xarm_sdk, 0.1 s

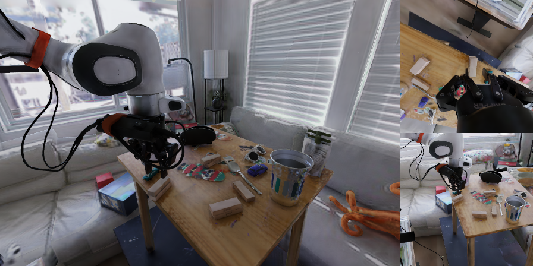R 405 5 71, -1 0 -100, -38 93 1, 47. Camera 203 -382 355, 64 67 -38, 71 -70 -3
arm.set_servo_cartesian([405.1, 5.0, 70.9, 179.7, -0.5, -157.8])
arm.set_gripper_position(453)

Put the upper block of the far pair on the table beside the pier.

arm.set_servo_cartesian([407.0, 5.4, 50.8, 180.1, 0.2, -158.6])
arm.set_gripper_position(451)
